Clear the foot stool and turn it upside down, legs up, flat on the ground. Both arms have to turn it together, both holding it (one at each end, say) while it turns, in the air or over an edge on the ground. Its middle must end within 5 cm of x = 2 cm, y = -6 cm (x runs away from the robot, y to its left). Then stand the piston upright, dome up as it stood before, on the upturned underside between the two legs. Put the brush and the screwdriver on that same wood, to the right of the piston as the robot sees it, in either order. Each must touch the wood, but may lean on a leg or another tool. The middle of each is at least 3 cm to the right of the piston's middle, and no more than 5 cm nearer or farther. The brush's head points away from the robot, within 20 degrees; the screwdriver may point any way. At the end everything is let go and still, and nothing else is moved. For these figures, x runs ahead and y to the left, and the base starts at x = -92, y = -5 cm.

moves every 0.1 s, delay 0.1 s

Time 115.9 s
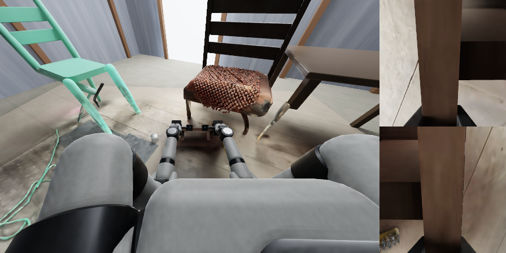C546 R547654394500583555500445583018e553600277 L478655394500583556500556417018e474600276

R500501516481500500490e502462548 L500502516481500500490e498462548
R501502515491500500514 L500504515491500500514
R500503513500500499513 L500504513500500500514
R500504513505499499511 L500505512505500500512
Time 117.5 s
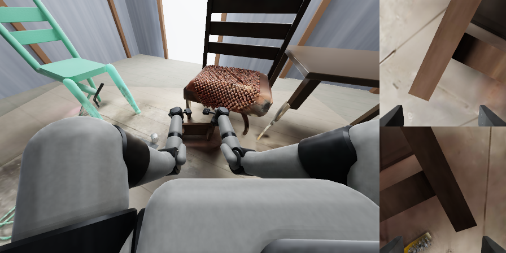C546 R546645401494594534545472585048e544586295 L479646401505594534545528415048e483586294

R492503486493516512500 L509504485493484488500
R491507486493516512515 L509507487494484489515
R490509487494516511515e494496501 L509509488495484489515
R490511489495516510509e495495502 L509512489496483490509e506496502
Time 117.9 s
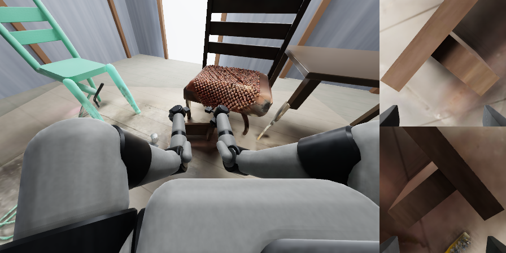C546 R545646396486595529568488573057e540584295 L481646396513595529567513427057e488585295

R494514490495517509500 L509514490496483491500e504494503
R492512493497517509500 L506516490495483491500
R491510495498517508500 L506515493497483491500
R490515497499517509509 L507515498500483492509
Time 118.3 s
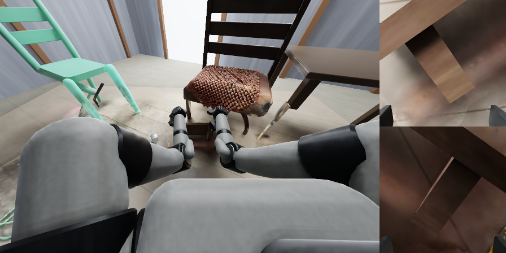C546 R543652393482594528584500554062e537582296 L482652392519594528585499447062e490583296

R492520498501517509509e502493505 L509519499501483492509
R495523500503517507506e505497503 L506525499502482493506
R498526501504517506500 L505525501504483494500e494497503
R501525502507515506500 L505522504509486494500e496507495
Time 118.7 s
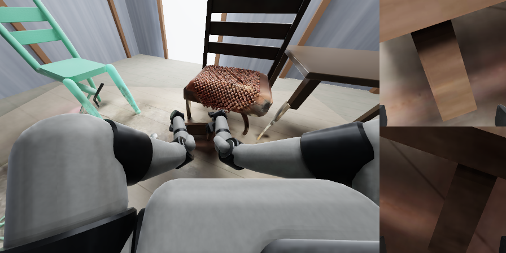C546 R539658393478591535594509534070e536579298 L483659392520592534594491468070e492579299

R498519505511511506500 L502519505511489495500
R498511502507506504500 L497516499507493497500
R496512500509505504500 L500517497508494497500
R498512502513506504500e498521482 L500514502513494497500
